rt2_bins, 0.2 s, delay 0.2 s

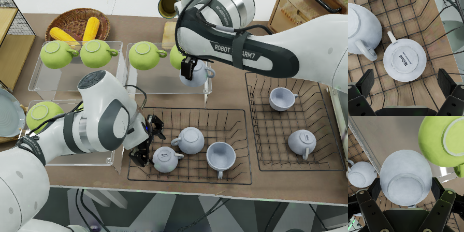R 521 -8 194, -1 1 -100, 93 -37 -1, 81. L 285 96 75, -12 -36 -93, -95 31 0, 88. Camera -8 4 855, 47 6 -88, 6 -100 -3

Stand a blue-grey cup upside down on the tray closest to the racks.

0 128 128 128 128 128 128 135 128 128 128 128 128 128 1
